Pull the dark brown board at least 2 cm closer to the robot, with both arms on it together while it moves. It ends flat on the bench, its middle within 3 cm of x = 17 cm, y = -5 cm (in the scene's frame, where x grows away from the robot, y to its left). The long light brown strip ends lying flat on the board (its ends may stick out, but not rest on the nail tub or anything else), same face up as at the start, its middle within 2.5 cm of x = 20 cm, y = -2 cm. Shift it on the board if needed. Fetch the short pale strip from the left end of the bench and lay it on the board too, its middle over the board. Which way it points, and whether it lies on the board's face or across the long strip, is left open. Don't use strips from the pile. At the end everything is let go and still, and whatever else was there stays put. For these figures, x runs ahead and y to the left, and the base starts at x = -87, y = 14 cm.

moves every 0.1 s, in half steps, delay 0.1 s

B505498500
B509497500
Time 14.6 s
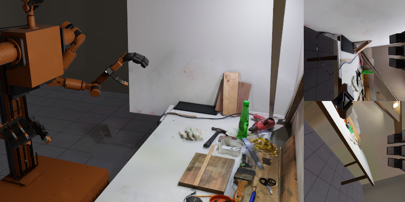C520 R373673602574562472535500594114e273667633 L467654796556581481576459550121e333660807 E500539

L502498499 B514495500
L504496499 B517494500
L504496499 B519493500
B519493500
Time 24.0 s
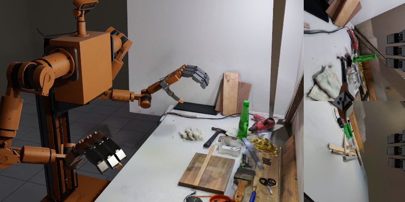C520 R466667540565574481511516598114e348662555 L553657715545588485587461530114e420664751 E500539

R599494521478454538500 L536538384521520509500
R618506524476456539500 L534542385519518510500
R622522525478458538500 L534544385519518510500
R622534523479458536500 L534544385518518508500
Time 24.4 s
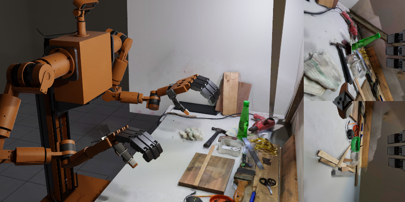C520 R488667546546588486472529591114e351656537 L560666689535593492593466510114e435668753 E500539

R621538521479460536500 L536544386518518508500
R621538521479460536500 L536542384518520508500
R620538524481460535500 L536540384517518506500
R622536523479460536500 L536542384517516506500
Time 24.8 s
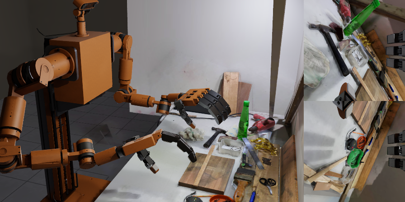C520 R515676550526595483438530573114e371654525 L567677664528596501596472492115e455668748 E500539

R622536523485472523500 L538538385511510507500
R621534521489486511500 L536532384505506502500
R592520517493492505500 L524522410503504501500
R561512514497494503500 L514512439
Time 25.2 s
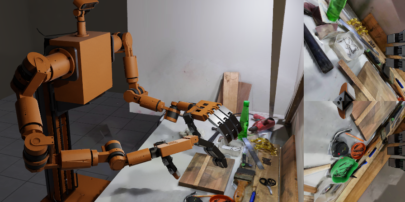C520 R539684555514597479422524558114e399648519 L575687640525597507596477484115e470662735 E500539

R531510508e530504519 L509510471
R509512501e503516520 L502512493e512496504
R499514498 L500512500e511502513
R500508500 L500508500
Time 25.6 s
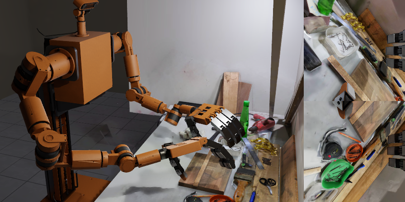C520 R545687557513597478420523556114e407648521 L577688635525597506596476483115e473659729 E500539

hold
hold
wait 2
R500520506 L501518502
R501538515 L501536504
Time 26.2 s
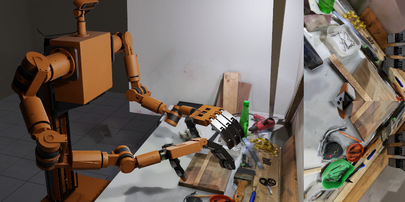C520 R545688557514597478421524556114e407648522 L577690635525597507596476483115e473659730 E500539

R501548515 L500542500
R502552510 L499544498e516492496
R504532511e506518528 L497526491e512494498
R506514517 L494510485
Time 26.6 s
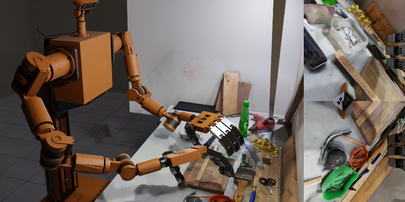C520 R546698559513597478421523556114e409650526 L576700635524597507596477483115e475658728 E500539

R506504515 L495502487
R504500511 L495498491
R496500508 L494500496501502502500
R490500508500502500500 L492500496501504502500
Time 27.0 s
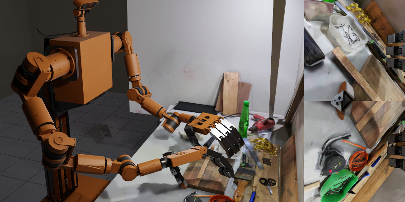C520 R546700561513596477421524556114e409653529 L576700634525597508596477484115e475658728 E500539

R479500512500506500500e468526523 L487500499500506500500
R470500517502506499500 L482500502498506501500
R462502518503506501500 L480500503498508501500
R460502519503508501500 L478500504500508500500e504512533
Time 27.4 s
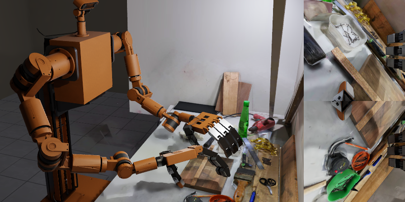C520 R542699563513596475423525559114e403657533 L574700634525597506595476480115e475659730 E500539

R466500517503506501500 L481498505500506500500e503510531
R469502516503504501500 L482500504499506503500
R479502508 L491500505
R487502500 L498500507
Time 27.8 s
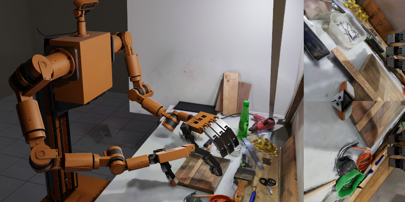C520 R535699565512596475426525562114e395662538 L571700635526597506594476476115e476660735 E500539

R496500500
hold
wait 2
R496496495 L502498506
R493494488 L506494511
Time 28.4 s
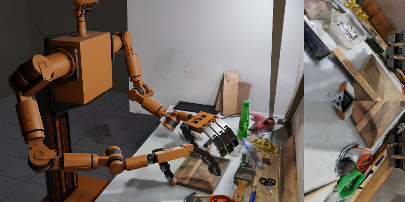C520 R534699566512596476426525562114e393662538 L570699635525597505594477475115e476661737 E500539

R494454489 L507456514508500504500
R497412492 L508418516516500509500
R516436526503500501486 L507414542519490510500
R532476557503500503486 L503422565518478508500
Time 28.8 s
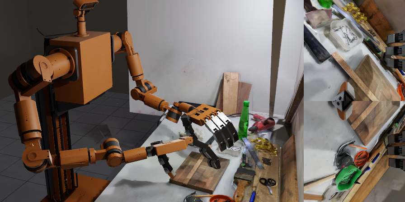C520 R534688565512596476426524563106e391662539 L569688637517598510596486474114e481661746 E500539

R521498544 L505458547513484501500
R523504545503498501487 L501488577504472499490
R534508558503498501488 L484496617498454505490
R540508568503496503489 L476502635498448507495e480496595
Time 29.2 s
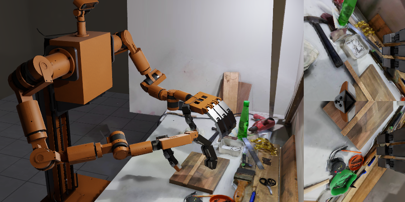C520 R539688574510597479425521563088e397665550 L568679652511598518599491493104e492657769 E500539

R542510572503496503487 L476506635497446510493
R541510570503498503489 L473506632495448510494
R540508573503498503486 L472506632495448510493
R539508571503496503484 L472506632497448510494e418528516
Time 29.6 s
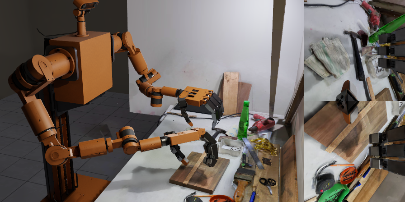C520 R548690590507598481423517561062e407665560 L563680680497599516595498532090e483659783 E500539

R539508569503496503482 L474508631497446510492e415528506
R529506549 L472512632495446504493
R520502537 L472514632496448500492
R511508517 L472518632499450496492
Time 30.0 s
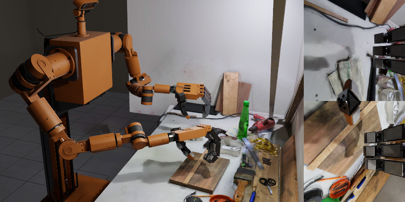C520 R555692602506598483422515560044e415664568 L558681709487599510575503566074e466663786 E500539

R504514505 L474518631500450494491
R502510499 L472520632500448494493e427506497
R500508500 L472522632497448493491e429506492
L474526631497448493489
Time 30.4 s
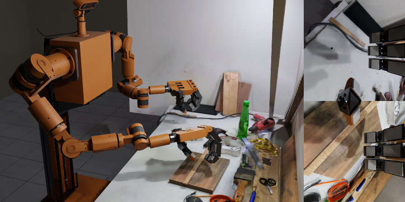C520 R556694604506598483422516560044e417663569 L552685737489599503544502590056e452665787 E500539

L477526632500448494487
L488536624500464496500
L501544617499480498500
L506538585500490500500e482486537
